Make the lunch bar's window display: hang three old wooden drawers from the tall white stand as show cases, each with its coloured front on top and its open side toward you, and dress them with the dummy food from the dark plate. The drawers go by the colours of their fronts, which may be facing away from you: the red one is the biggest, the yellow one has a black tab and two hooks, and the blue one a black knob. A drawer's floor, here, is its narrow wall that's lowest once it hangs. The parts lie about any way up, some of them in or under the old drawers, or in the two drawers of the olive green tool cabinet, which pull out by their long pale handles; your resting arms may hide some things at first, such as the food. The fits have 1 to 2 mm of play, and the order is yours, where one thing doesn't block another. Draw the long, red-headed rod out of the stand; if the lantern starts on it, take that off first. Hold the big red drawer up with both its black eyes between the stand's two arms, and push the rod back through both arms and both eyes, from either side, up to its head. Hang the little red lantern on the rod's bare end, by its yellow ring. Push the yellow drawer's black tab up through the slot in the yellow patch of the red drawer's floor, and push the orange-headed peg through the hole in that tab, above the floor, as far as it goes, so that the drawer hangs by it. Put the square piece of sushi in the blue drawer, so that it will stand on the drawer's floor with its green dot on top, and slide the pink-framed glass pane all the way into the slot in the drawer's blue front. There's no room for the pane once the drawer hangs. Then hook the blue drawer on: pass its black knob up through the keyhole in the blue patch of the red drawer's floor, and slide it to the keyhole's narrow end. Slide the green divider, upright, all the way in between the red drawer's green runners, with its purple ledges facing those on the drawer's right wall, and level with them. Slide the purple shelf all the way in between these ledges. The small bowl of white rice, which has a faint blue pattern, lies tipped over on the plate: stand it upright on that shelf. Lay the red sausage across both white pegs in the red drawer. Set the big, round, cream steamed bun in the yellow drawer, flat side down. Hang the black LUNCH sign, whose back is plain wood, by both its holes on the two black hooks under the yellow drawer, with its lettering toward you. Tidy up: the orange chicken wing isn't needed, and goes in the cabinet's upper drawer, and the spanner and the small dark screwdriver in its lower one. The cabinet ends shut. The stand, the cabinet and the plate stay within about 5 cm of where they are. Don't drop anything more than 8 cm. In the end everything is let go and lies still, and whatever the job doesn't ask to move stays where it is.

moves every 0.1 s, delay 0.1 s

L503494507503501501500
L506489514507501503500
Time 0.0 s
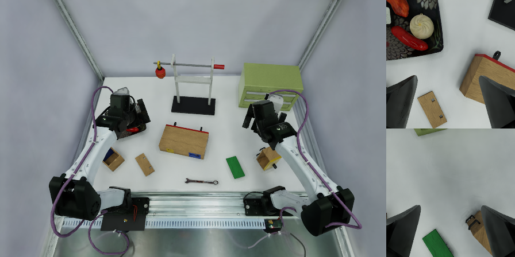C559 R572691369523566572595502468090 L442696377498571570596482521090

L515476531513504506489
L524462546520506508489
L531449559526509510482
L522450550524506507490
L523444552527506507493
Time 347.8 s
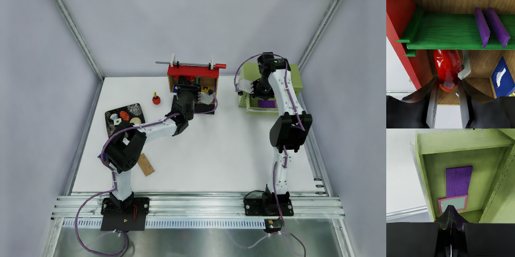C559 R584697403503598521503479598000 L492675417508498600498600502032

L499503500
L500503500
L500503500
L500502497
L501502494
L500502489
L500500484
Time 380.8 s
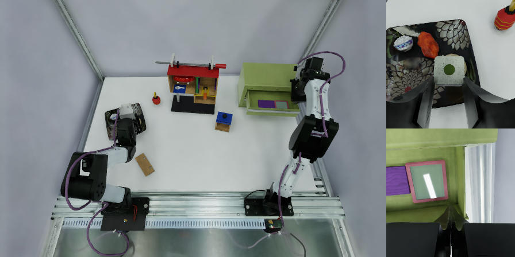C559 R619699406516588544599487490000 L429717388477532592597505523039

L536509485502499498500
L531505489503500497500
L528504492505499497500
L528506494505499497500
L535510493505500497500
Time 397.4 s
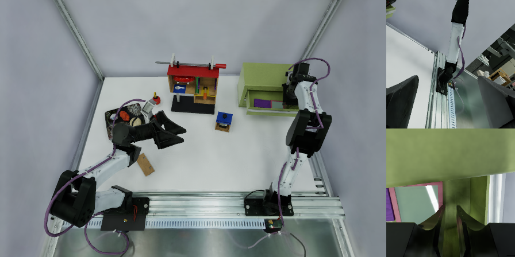C559 R616712410519590539598485488018 L495664340597479512497438421087

R484500487490497509540
R485500488490497509539
R488498492493498507511
R489497492493498507516
R488496493494497506510
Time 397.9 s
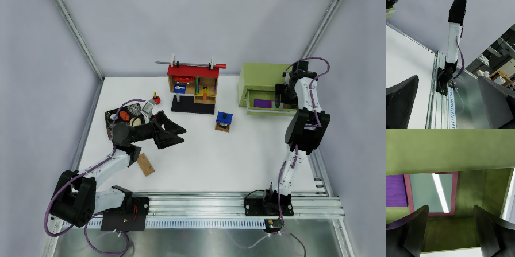C559 R612712407510595530599492492068 L495664340597479512497438421087

R488495494494497507508
R489496495494497506500
R491496496495498505500
R493496498496498504500
R495496498497498503500
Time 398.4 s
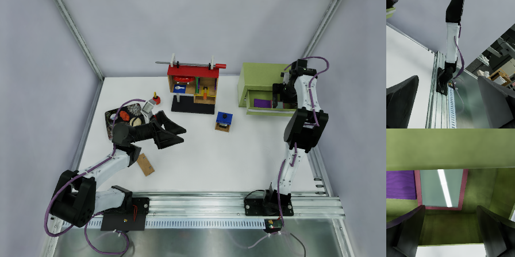C559 R609711406505597525600497494076 L495664340597479512497438421087

R497496499498499503500
R498496499
R498497499
R499497499
R499497500
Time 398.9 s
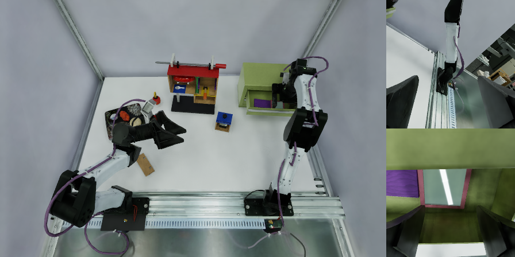C559 R608711406503597524600498495076 L495664340597479512497438421087

R499497500
R500498499
hold
hold
hold
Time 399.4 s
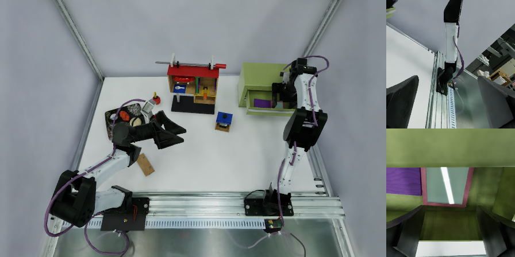C559 R607710406501597523600500495076 L495664340597479512497438421087

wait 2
R501501500
R500502498498501499500
R497504498497502500500
R495505498495503500500
R495507499495503500500
R494507500496503500500
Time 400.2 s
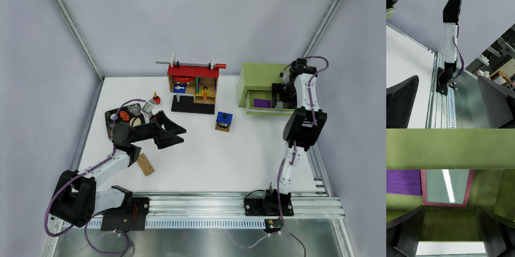C559 R607711406501598521600500495076 L495664340597479512497438421087

R494508499497502499500
R496506500
R497506500
R498507499
R498508499
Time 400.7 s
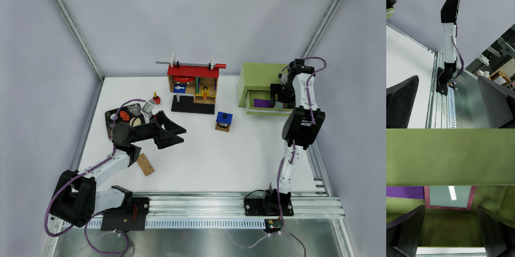C559 R606712406500598519600501494076 L495664340597479512497438421087

R498509498
R498507499
R499504499
R499502500
R499502500
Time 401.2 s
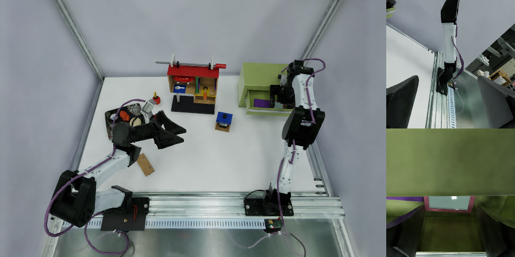C559 R606714406500598518600501493076 L495664340597479512497438421087

R499502500
R499502499
R499501499
hold
hold
hold
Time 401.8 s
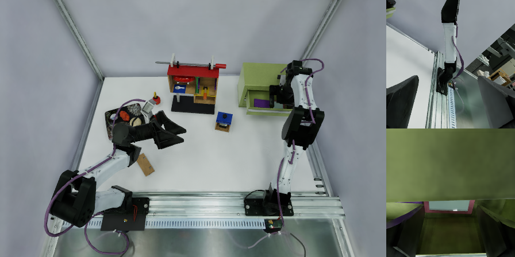C559 R606714406502598518600499493076 L495664340597479512497438421087

hold
R499500499499500501460
R499500499499500501460
R499500499499499501460
R499500499499499501460
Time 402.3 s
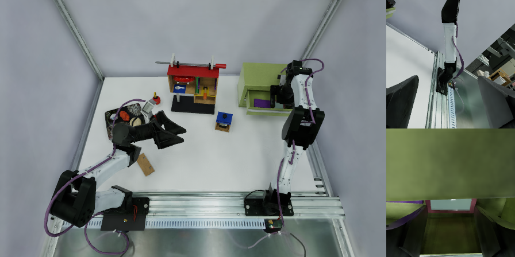C559 R606714406502598519600499492068 L495664340597479512497438421087

R500500499499499501460
hold
hold
hold
hold
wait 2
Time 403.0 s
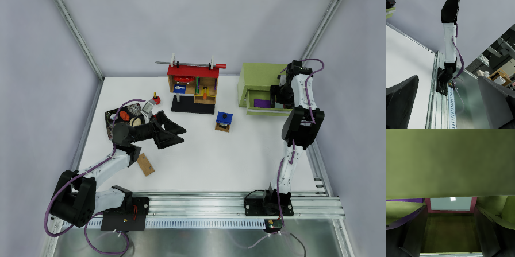C559 R606714405502598518600499492068 L495664340597479512497438421087

hold
hold
R500500500
R500499500
R499495500
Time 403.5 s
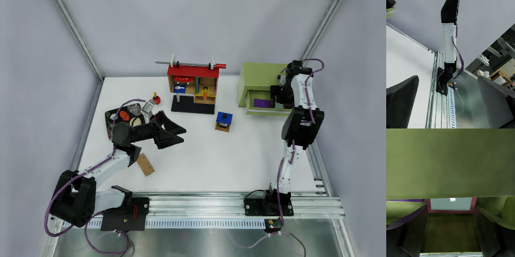C559 R606714405502598517600499493068 L495664340597479512497438421087

R499492499
R500487500
R501483501502501499490
R502479503504501499490
R502477503505501499490
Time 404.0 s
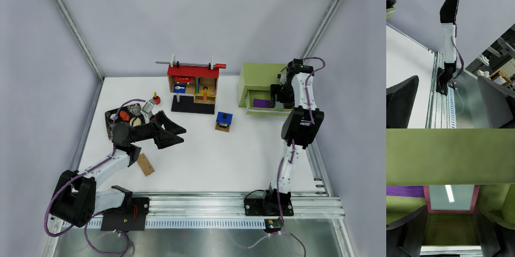C559 R605712405501599517600501493068 L495664340597479512497438421087

R502474503507501499490
R502471504509500498490
R502467503510500498490
R502459502513501497490
R502451502515501497490
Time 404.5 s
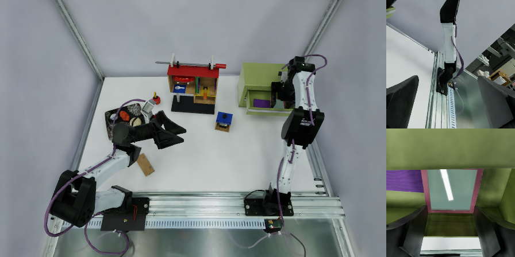C559 R604709406500598519600502494068 L495664340597479512497438421087

R503445501517501496490
R504450501516501496490
R504460502513501497490
R504472503510501497490
R504480503508501497490
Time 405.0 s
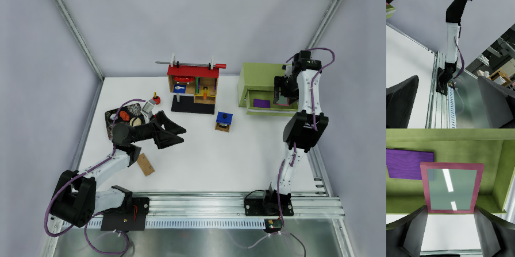C559 R604698405501596528600501494068 L495664340597479512497438421087

R504481504508501497490
R504481504508501497490
R504482504508501497490
R504482504508501497490
R504483503507501497490
R503486501505501498490
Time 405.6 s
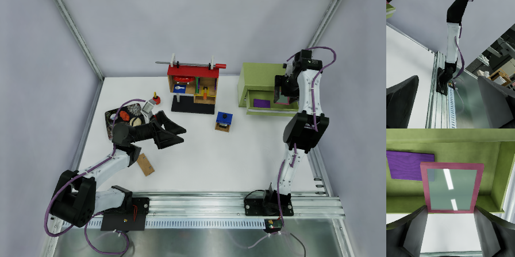C559 R604696406501595532600501494068 L495664340597479512497438421087

R503494501
R502502500
R501506500
R501506500
R501505500
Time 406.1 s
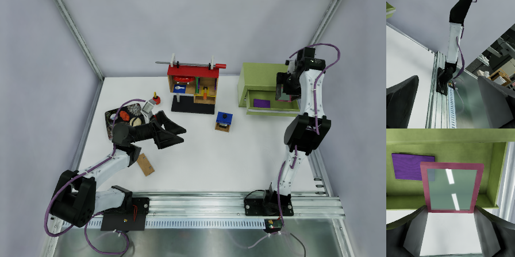C559 R605692406502593536600500493068 L495664340597479512497438421087

R501505500
R501504500
R501504500
R500504500
R500504500
R500504500
R492502498500497503490
R484499496502495506490
R471496488504491510490
R461489481507488513490
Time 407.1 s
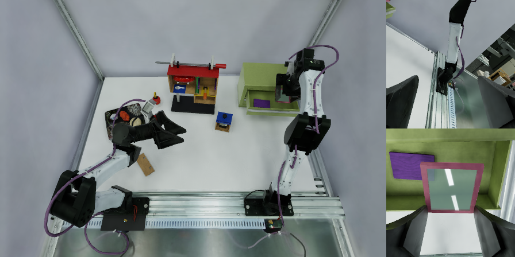C559 R604695405500594533600502494068 L495664340597479512497438421087

R459476480512487513490
R456465481516486514490
R453465483516485515490
R450473481514484515490
R448479479512483516490
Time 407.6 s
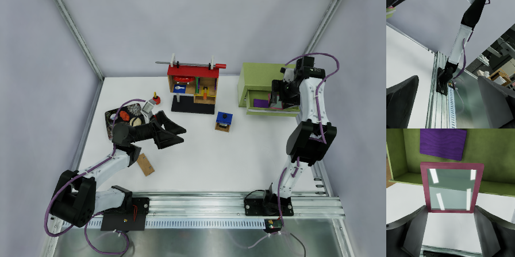C559 R593692395483591537599517504068 L495664340597479512497438421087

R447482477511483517490
R449479478511483517490
R449477477512483517490
R448477476513483517490
R449478475512483517490
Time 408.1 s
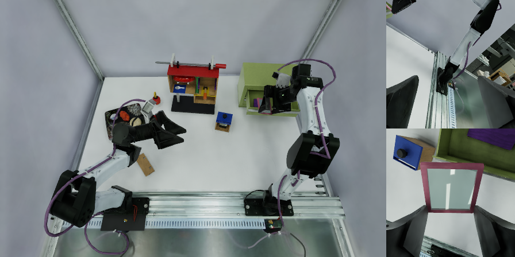C559 R579689385463584539593532519068 L495664340597479512497438421087

R448478474512483518490
R448477475512483518490
R450480475511484518490
R449479474512484518490
R449478473512484519490
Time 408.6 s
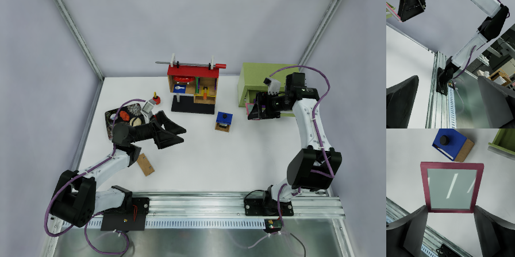C559 R565685375444574538582545535068 L495664340597479512497438421087

R451478473511485519490
R451476473510485520490
R450476473510485520490
R452478473509485520490
R451477471509485520490
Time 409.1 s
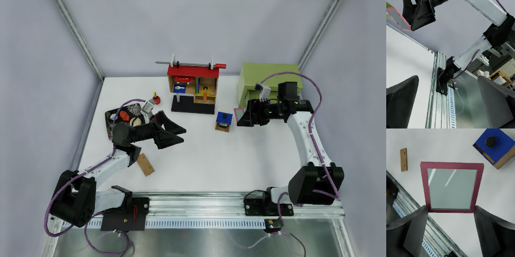C559 R551682365428560534568553550068 L495664340597479512497438421087

R452475471509485520490
R454475472509485520490
R454475471509485520490
R454475471509485521490
R456475471509485520490
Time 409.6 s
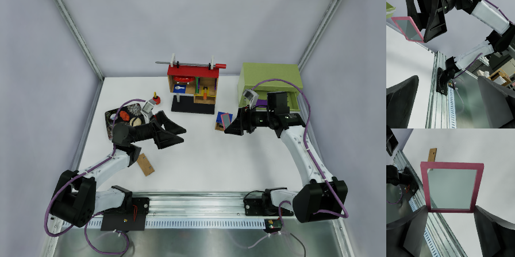C559 R536678355414544527550560563068 L495664340597479512497438421087

R456474470509485520490
R457472469510485520490
R459474469509485519490
R463475470509486518490
R469477474508487516490
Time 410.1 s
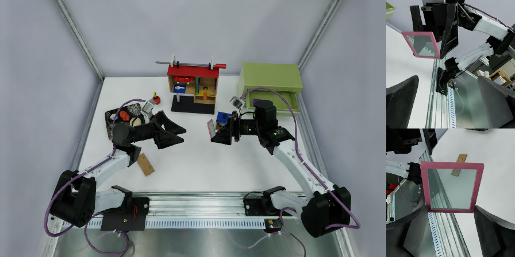C559 R522675344405525516529563572068 L495664340597479512497438421087

R474479477508489514490
R479481479507490512490
R483483481507492510490
R487487484506493508490
R490491486504494506490
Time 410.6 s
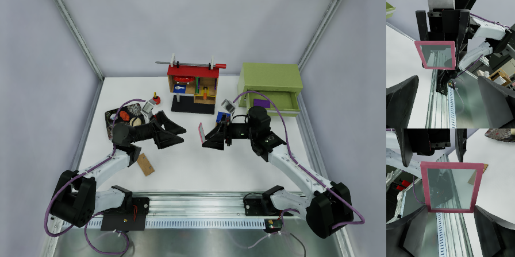C559 R514671338401513506513562578068 L495664340597479512497438421087

R492494487503495505490
R492498488502496504490
R492500487501496503490
R492501488501496503490
R494500491502496502490
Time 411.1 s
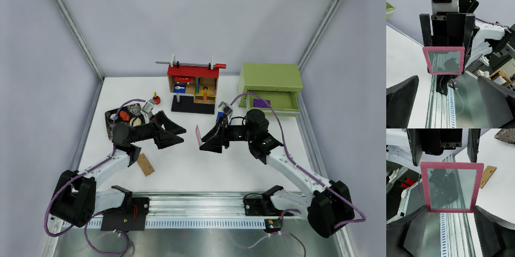C559 R511671335400509502507561579068 L495664340597479512497438421087

R496500493502497502490
R497499495
R497499495
R498499495
R498499494
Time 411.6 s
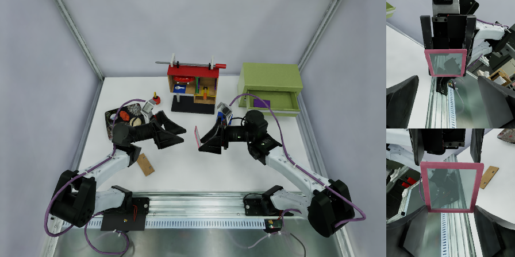C559 R510671334400509501506561579068 L495664340597479512497438421087

R498500495
R499500496
R500499498
hold
hold
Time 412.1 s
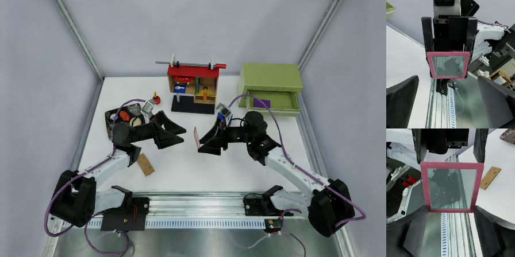C559 R510671333400507500504560580068 L495664340597479512497438421087

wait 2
L503500501
L506499502
L512498504500499500500
L517496506499498500500
L521494506
L522491506
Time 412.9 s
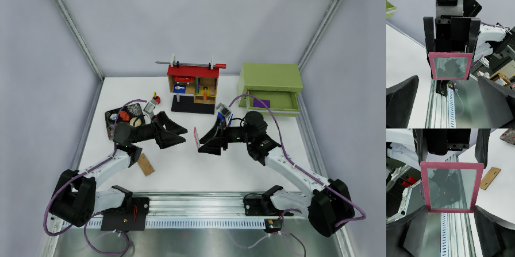C559 R510671333400507500504560580068 L497664340597479514498437423087

L517489507503498499500
L515490506503498499500
L513490505503499499500
L513489503503500499500
L513488503504501499500
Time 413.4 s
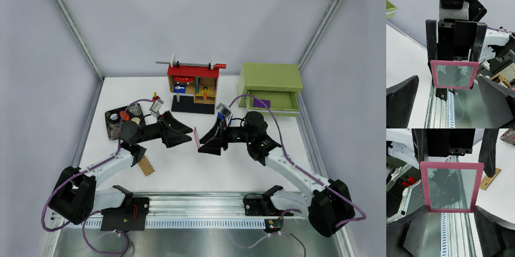C559 R510671333400507500504559580068 L502664342597480516499435424087

L513488502504501499500
L511489501504501499500
L510489500504501499500
L509489500504501499500
L508489500504501499500
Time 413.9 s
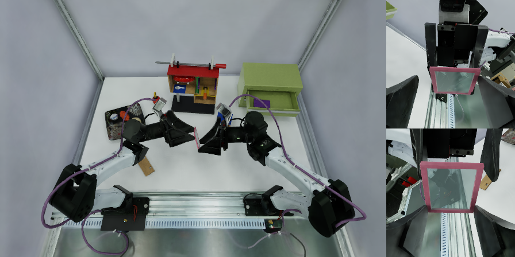C559 R510671333400507500504559580067 L505664342597480516499436424087

L508489500504501499500
L506490500504501499500
L506490500504501499500
L506490500504501499460
L506490500504501499460
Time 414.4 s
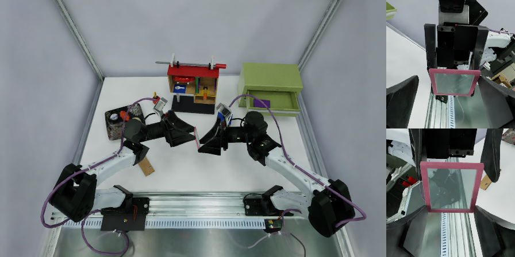C559 R510671333400507500504560580067 L505663342597480516499436423081

L505491500503501499460
R498499497 L503494501502500499460
R498500497 L502495501502500499460
R498500497 L502495501502500499460
R498500497 L501495501
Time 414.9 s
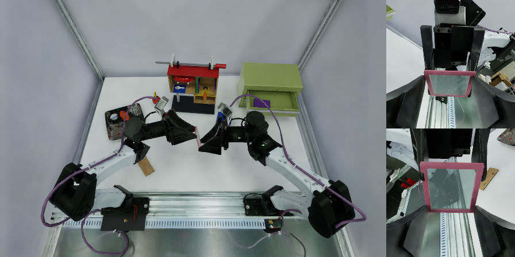C559 R510671334400507502506560580068 L506662342597480514498437422067

R498500497 L501496500
R498500496 L501496500
R498500496 L501496500
R498500496 L501496500
R498500496 L501496500
R498500496 L501496500
R498500496 L501496500
R498500496 L501496500
R498500496 L500496500
R498500496 L500496500
R498500496 L500496500
R498500496 L500496500
R498500496500498500514 L500496500
R498500496500498500512 L500496499
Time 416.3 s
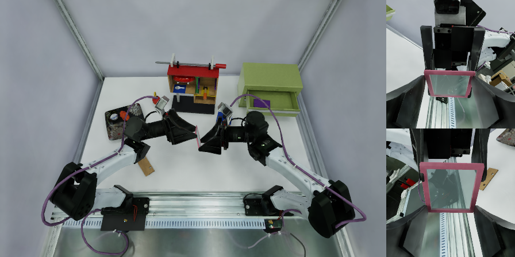C559 R510671334400507502506560580068 L506662342597480514498437422067

R498500496500498500511 L500496500
R500500502
R502500507 L497502500
R502500507 L497503500
R502500506 L498503499
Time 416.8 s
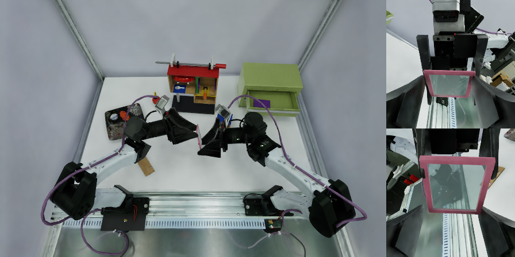C559 R509671331400507497502560580079 L507660342597478513497439421067

R503499504 L498504499
R506499503500501500500 L499504498
R510499501 L499503498
R514500499499499500500 L499504498
R519500496 L499503498
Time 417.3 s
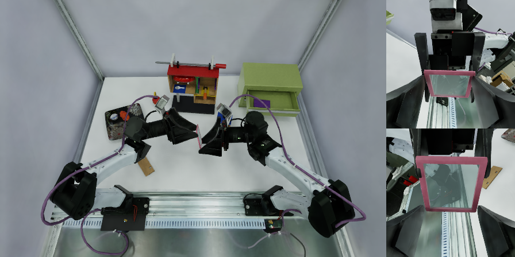C559 R511671333400507499503560580079 L507660342597478513497439421067

R521500494 L499503498
R520501493 L499503498
R516502492 L499503498
R513504494 L499501499
R511505496
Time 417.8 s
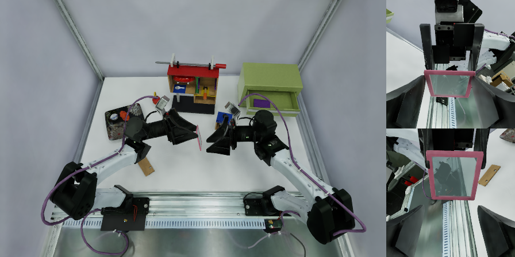C559 R517669333400506499503560580079 L507661342597479514498438421067

R511504497500500499500
R511503498
R511502498
R508503498
R505504497
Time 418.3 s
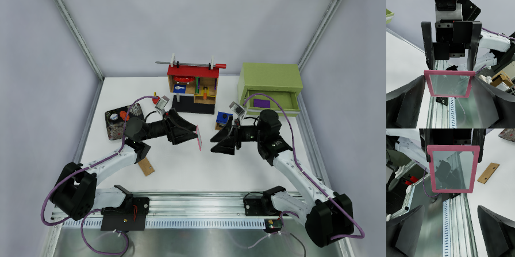C559 R521669333400506499503561579079 L507661342597479514498439421067

R503504497
R502504497
R502503498
R502503498
R502503498
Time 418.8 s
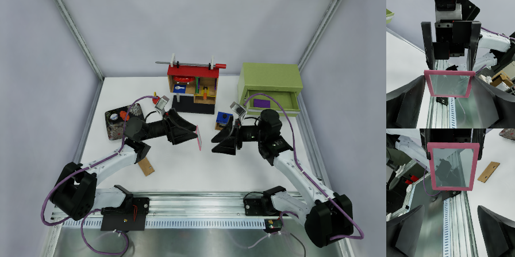C559 R522669333400507499503561579079 L507661342597479514498439421067

R501503498
R501502499
hold
hold
hold
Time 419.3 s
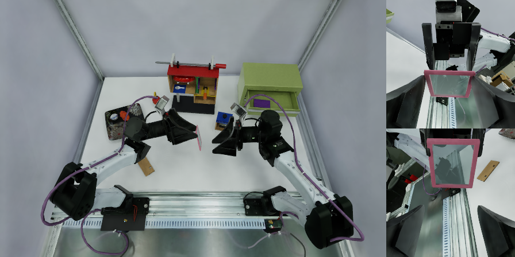C559 R522670333400507499503560580079 L507661342597479514498439421067

hold
R504504503499502497500 L503504505501496502490
R509509506497504494500 L505508510502492503490
R520511515495509489500 L511513516504488506490
R529508523495513486500 L516515521507483508490
R524501520498510488500 L515512518507485507490
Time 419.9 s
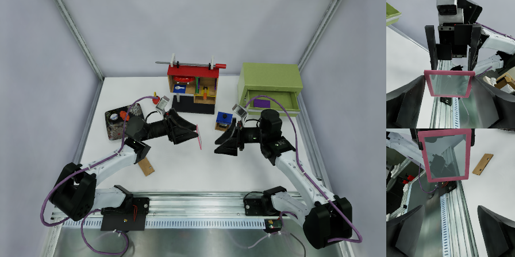C559 R526673335401513504512563577079 L508664344597482519504439421067

R526505521496511486504 L517512521509483508490
R527511521494512484500 L517510527511480509490
R525508520495511486500 L516506525511482508490
R529507524496513485500 L517509528511481509490
R530507524496513484500 L517514531510479510490
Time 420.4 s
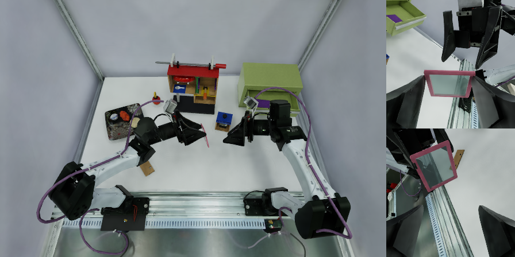C559 R535674345406529519533563570082 L513669349594490534524446419067

R527505523496512486500 L517514529509481509490
R530504527496513485500 L517514528510480510490
R531505527496514484500 L517511530511479510490
R528503525497512486500 L515506527511481508490
R531503527497514485506 L516508528511480509490
